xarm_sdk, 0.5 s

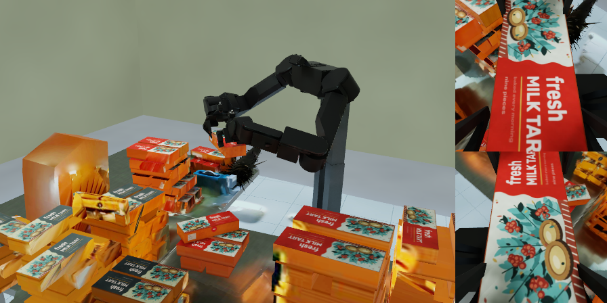R 426 -69 388, 3 71 -71, 100 -5 -1, 81. L 431 74 391, 0 -71 -71, -100 2 -2, 99. Camera 1048 1675 984, -33 -88 -34, -94 35 0
right.set_servo_cartesian([425.8, -68.9, 387.6, -179.4, -45.0, 86.9])
right.set_gripper_position(691)
left.set_servo_cartesian([430.7, 73.5, 391.4, -178.7, -44.8, -92.2])
left.set_gripper_position(841)

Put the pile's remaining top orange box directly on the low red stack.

right.set_servo_cartesian([426.0, -69.0, 387.4, -179.3, -44.9, 86.9])
right.set_gripper_position(510)
left.set_servo_cartesian([428.0, 73.8, 385.8, -179.3, -45.0, -91.6])
left.set_gripper_position(848)
